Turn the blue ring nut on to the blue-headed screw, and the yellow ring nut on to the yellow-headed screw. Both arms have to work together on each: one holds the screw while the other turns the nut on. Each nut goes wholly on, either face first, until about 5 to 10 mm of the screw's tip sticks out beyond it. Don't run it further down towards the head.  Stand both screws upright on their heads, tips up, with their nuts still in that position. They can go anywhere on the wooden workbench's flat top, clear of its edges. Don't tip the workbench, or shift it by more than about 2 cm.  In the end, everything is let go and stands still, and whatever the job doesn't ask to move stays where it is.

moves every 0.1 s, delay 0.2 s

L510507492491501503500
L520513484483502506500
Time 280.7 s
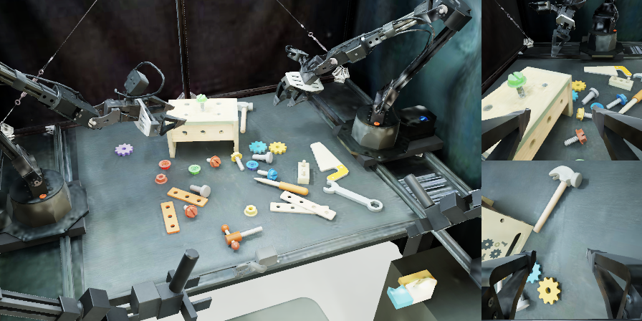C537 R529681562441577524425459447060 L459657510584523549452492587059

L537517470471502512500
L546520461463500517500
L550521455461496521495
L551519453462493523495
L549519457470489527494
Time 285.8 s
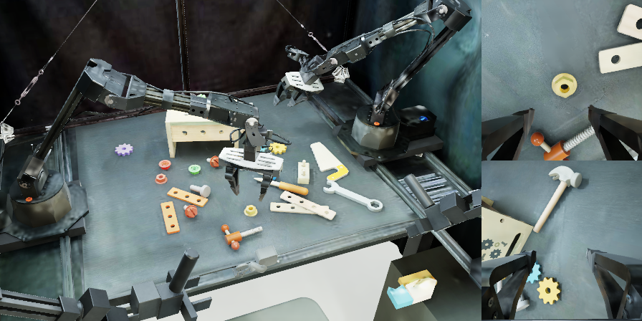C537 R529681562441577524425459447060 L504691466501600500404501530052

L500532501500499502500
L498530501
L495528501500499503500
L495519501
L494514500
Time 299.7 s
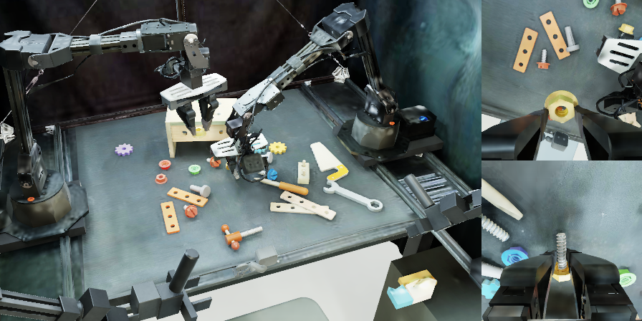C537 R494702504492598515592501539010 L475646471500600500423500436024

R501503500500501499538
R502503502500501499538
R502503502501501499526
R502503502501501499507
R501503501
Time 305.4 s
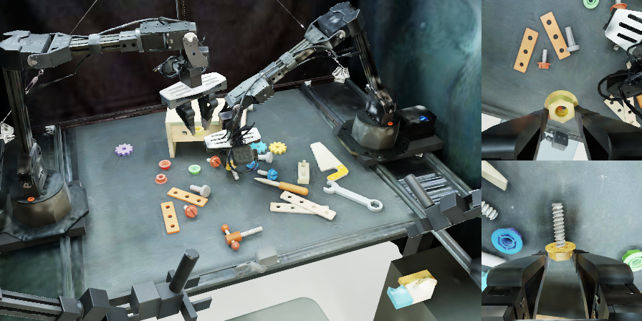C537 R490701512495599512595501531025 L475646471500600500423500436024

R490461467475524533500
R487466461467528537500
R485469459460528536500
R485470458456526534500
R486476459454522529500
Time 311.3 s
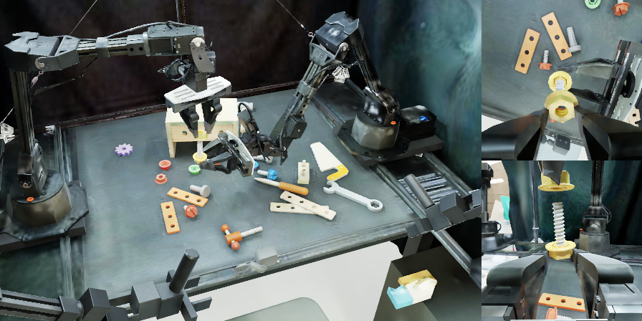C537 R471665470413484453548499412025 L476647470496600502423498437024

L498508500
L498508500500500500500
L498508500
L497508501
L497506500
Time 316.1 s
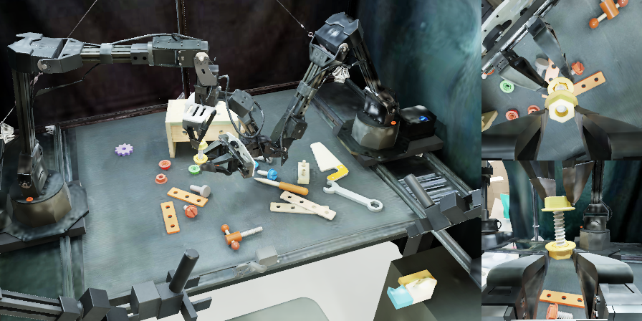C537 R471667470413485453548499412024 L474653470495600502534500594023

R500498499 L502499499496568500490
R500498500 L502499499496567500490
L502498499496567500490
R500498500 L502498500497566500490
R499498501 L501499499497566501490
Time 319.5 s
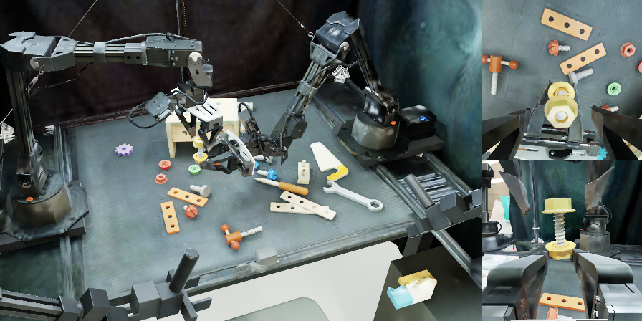C537 R471665470413484453548499412024 L475654471494600502568505427058

R500502500 L503501499503434498500
R500503500 L504501499504434497500
R500502500 L504500498504434497500
L505499498504434497500
L505498499504433497500
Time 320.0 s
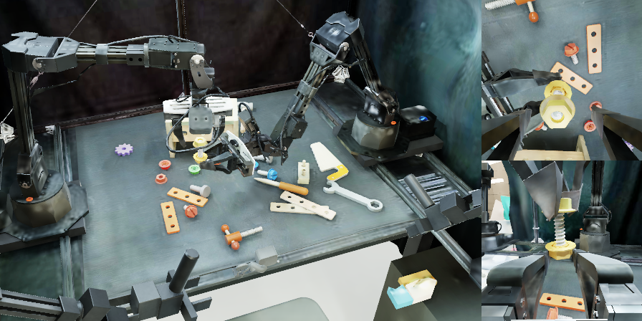C537 R471665470413484453548499412024 L473655471494600502596506527058

L505498500504433497500
L505497499504433497500
L506497500505433497500
L506497501505433497500
L507498501505433497500
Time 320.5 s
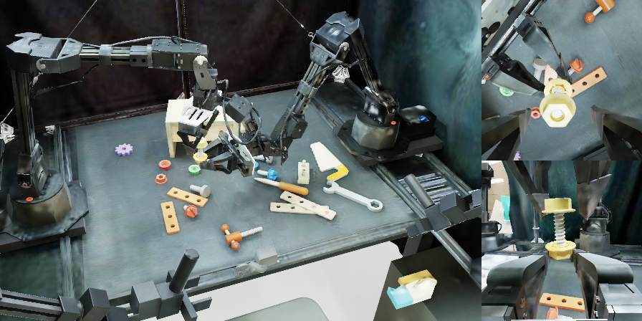C537 R471665470413484453548499412024 L473655470494600501521500598058

L507497501505433496500
L506496502505433496500
R500502500 L505495502505432496500
L505495502505432496500
L505495503505433496500
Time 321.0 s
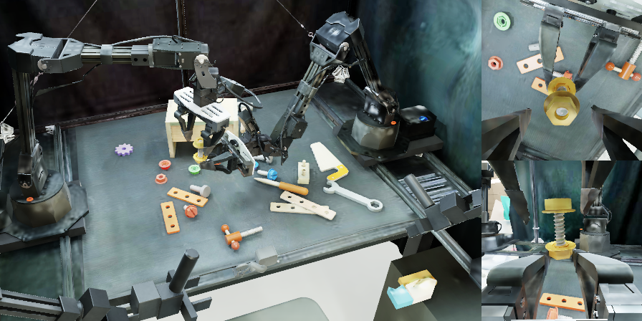C537 R471665470413484453548499412024 L474655469494600501423494564058

L504497503505433497500
L504497504504433497500
L503497504504444497500
L502497505503455498500
L502498503502475498500
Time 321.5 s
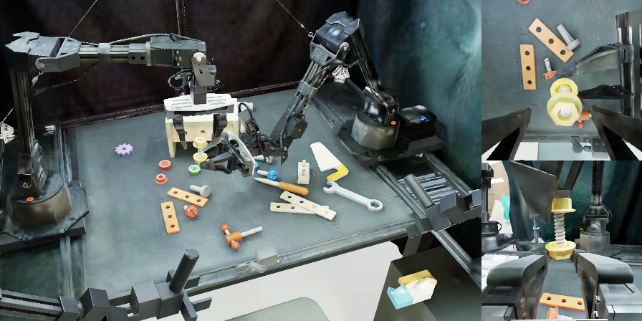C537 R471665470413484453548499412024 L475655469495600501407496463058

L501498502501489499500
L502499503501497499500
L503500503
L503500503
L502500503
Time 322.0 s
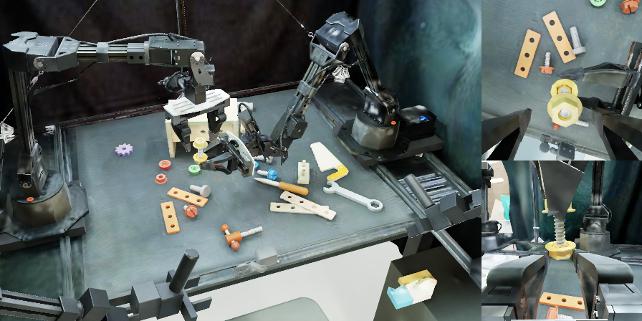C537 R471666470413485453548499412024 L475655469495600501422497438058

L502500503
L502500503
L502500503
L502500503
L502500503
L502500503
L502500503
L502500503
L502500503
L502500503
L502500503
L501500502
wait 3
L501499500501488500496
L501498498502476499500
L501499499503457498490
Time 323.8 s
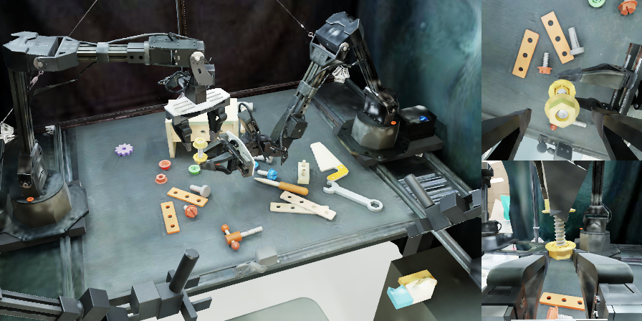C537 R471666470413485453548499412024 L476655470496600502424498435057

L501500499503444498492
L499500499503446499480
L498499498502454499483
L497499497501473499460
L497499498501489500466
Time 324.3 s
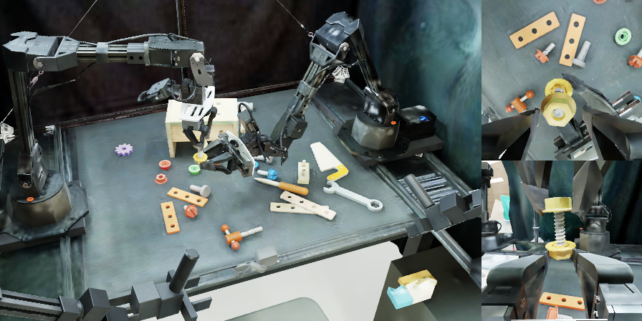C537 R471666470413485453547499412024 L477655471496600503488502401037

L498499497500498500468
L498499496499500500468
L499500497499514501468
L501502498498528501490
L500501498497547502490
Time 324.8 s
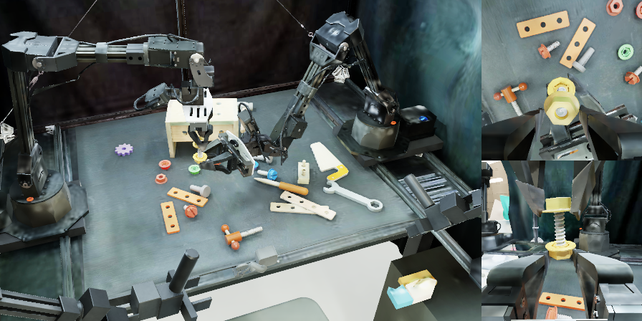C537 R471666470413485453547499412024 L477655471496600503503503400033

L500501498496560502490
L499501499496566502490
L498501500496566502490
L499500500497566502490
L499501500497566502490
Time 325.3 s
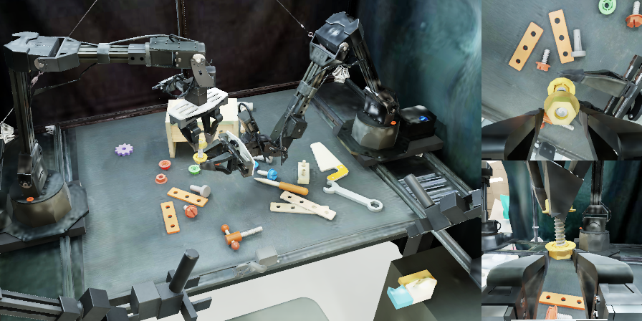C537 R471666470413485453547499412024 L476655470496600502428498431033

L500500500497567501490
L500501499497568501490
L501500500497567501490
L502499500496567501490
L502500501496567501490
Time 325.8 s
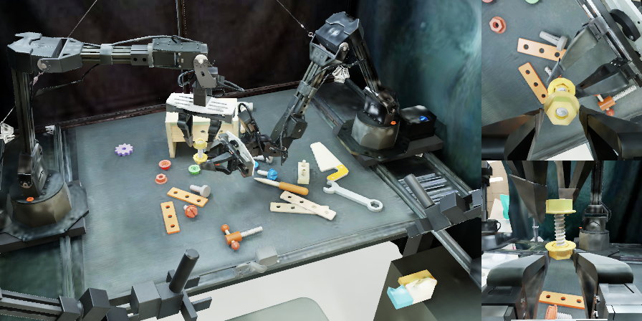C537 R471666471413485453547499412024 L475656469495600502405494532033

L502501500496568501490
R499498501 L502499500497568500490
L501497500497568499490
L501498499497568500490
L501498499496568500490
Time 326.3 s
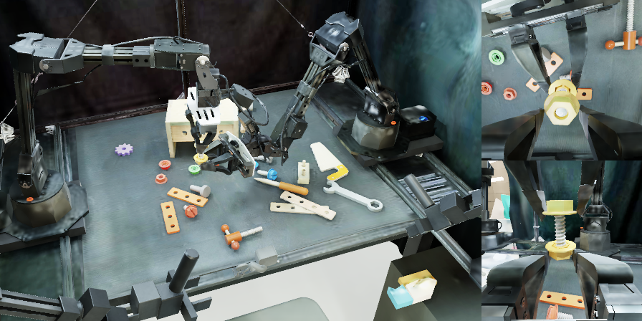C537 R471666470413485453548499412024 L474656470494600502484497599033

R499499501 L501498499496568500490
L501498497496568500490
L502499496496567501490
L501498495496567501490
L501499496496568501490
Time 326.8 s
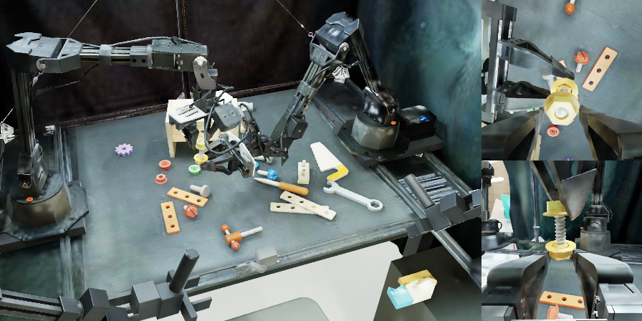C537 R471666470413485453548499412024 L474656472495600503580502560033

L500499497496568501490
L500500496496567502490
L499499495496567502490
L498499495496567502490
L498499495495567502490
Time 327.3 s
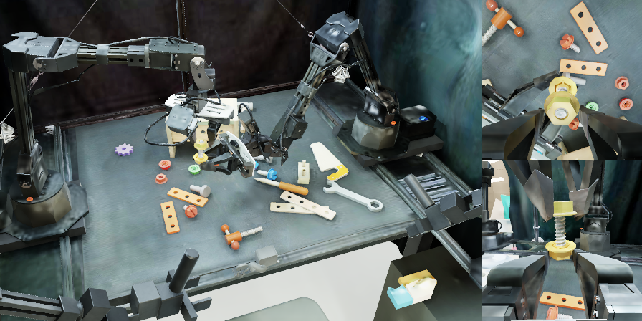C537 R471666470413485453548499412024 L476656473496600503590505457033

L497500495496558503490
L497501496497548502490
L497500497498528502520
L497500497498512501520
L496500497499489500516
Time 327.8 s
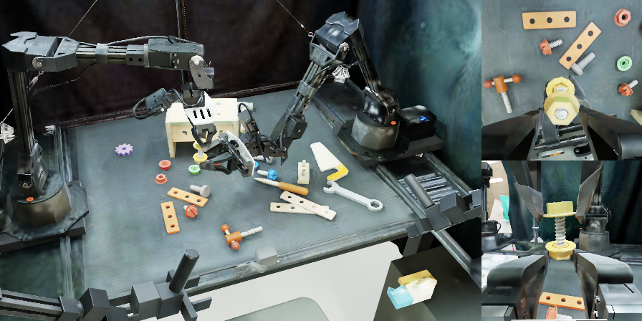C537 R471666470413485453547499412024 L477656472496600503521504402034

L497499496500474499500
L498499496502454499500
L498499497502442499500
L499500496503437498500
L500500496503436498500
